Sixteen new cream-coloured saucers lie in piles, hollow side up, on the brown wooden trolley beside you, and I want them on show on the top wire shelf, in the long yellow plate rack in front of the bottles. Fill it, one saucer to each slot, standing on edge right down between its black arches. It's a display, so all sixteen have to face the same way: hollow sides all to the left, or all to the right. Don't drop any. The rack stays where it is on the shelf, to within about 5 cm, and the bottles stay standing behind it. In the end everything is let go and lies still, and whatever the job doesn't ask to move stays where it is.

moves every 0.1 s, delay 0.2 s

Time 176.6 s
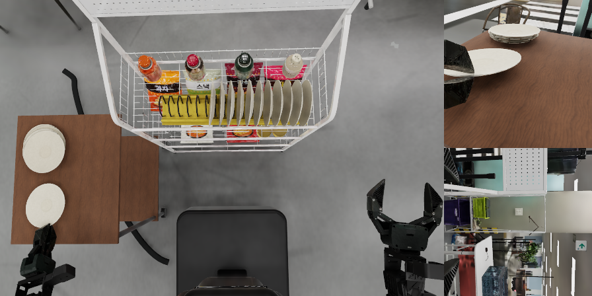C584 R601685250509500600600500491095e595662104 L345765207483560578530579446004e392664112

L544465508505502483497
L526478505503501491497
L508492502
L500498501
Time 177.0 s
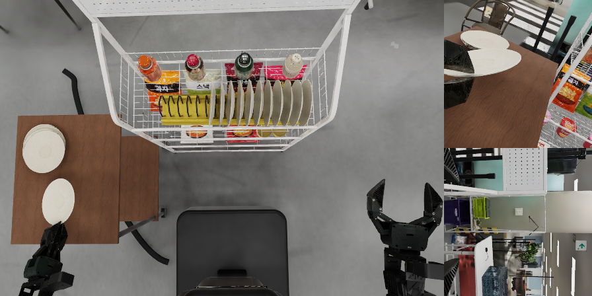C584 R601685250509500600600500491095e595662104 L362752211498557582546573450004e395657108

hold
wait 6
L503501502501500498497e499502501
L514504507503500495497e499507502
L530510515505500491497e499516503
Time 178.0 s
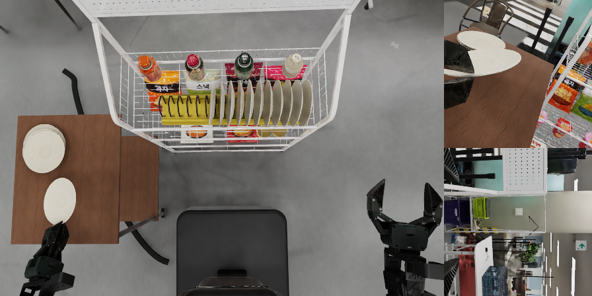C584 R601685250509500600600500491095e595662104 L363751211498557582547573451004e396656108

L546513524506500486497e500523504
L561512532508500482497e499529507
L572509536510500479497e500533509
L581505539510501477497e500537512
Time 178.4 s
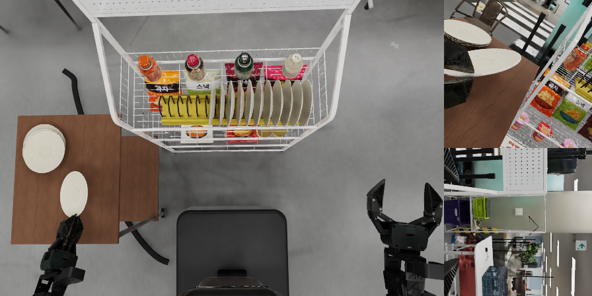C584 R601685250509500600600500491095e595662104 L376754218505550586558569457004e396663109

L587499541510502475497e500538516
L591491540510503474497e500538519
L593485537508504474497e501537521
L592479532507505474497e501535523
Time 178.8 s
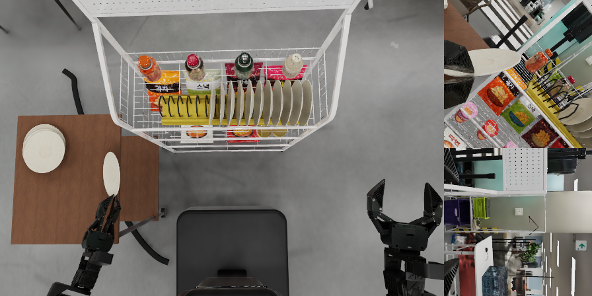C584 R601685250509500600600500491095e595662104 L407756234519533592578552465004e396677114

L589475527506505476497e501532525
L583473521505506478497e501529526
L577472514504507479497e501526525
L567473509502507482497e500521524
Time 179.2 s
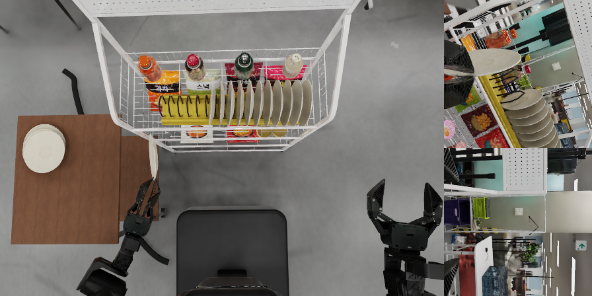C584 R601685250509500600600500491095e595662104 L442748247532515594590526465004e396690123

L557475504501507485497e500517521
L546479502501506488497e500513518
L534485500501505491497e500510514
L520490499501503495497e500506509
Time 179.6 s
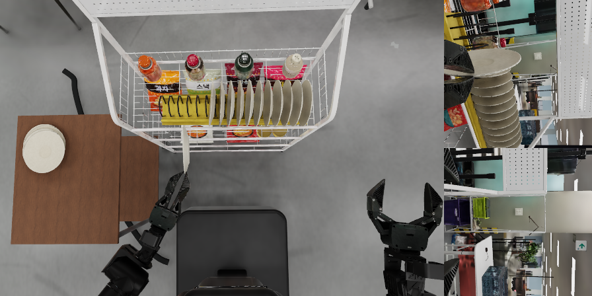C584 R601685250509500600600500491095e595662104 L467738251542504591591505458004e396698131

L509494499e499502504
L504497499
L503498500
L502498500
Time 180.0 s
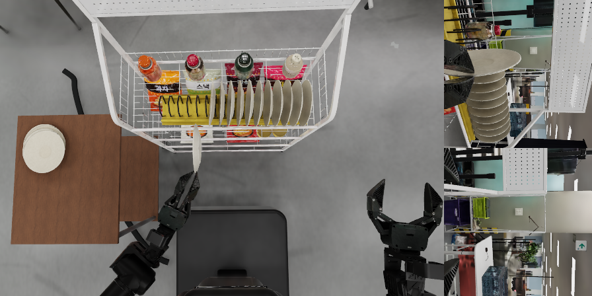C584 R601685250509500600600500491095e595662104 L473736251544501590590499456004e396700135

L502498500
L502498500
L502499500
hold
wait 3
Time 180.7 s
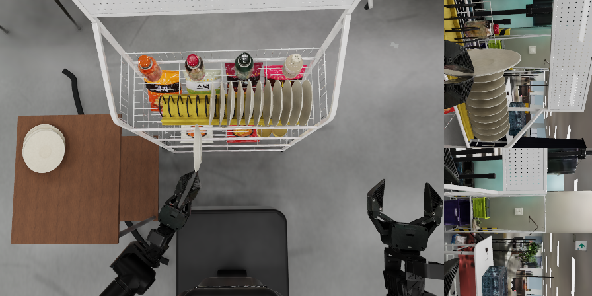C584 R601685250509500600600500491094e595662104 L474735251545500589589499455004e396701135

L501500509
L501501519
L500503530
L501506535
L500504528
L500506527
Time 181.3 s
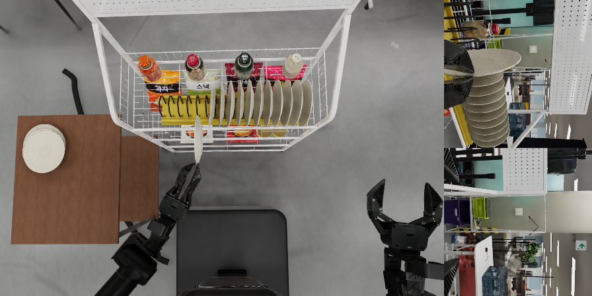C584 R601685250509500600600500491094e595662104 L474736260545500589589499455004e398704140

L501509531
L500507527
L500509527
L501515530
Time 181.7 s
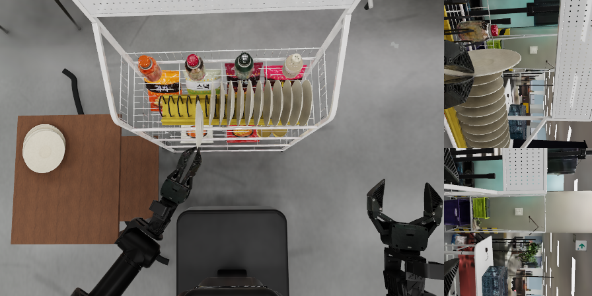C584 R601685250509500600600500491094e595662104 L474738271545500589589499455004e401710147

L499512526
L499515524
L500521526
L500518522
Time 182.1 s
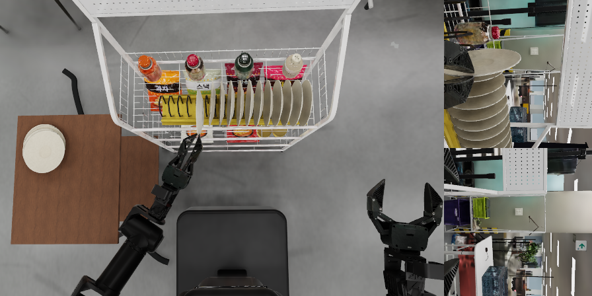C584 R601685250509500600600500491094e595662104 L474743282545500589589500455004e406715154

L499516515
L500516511
L499514508
L499509505
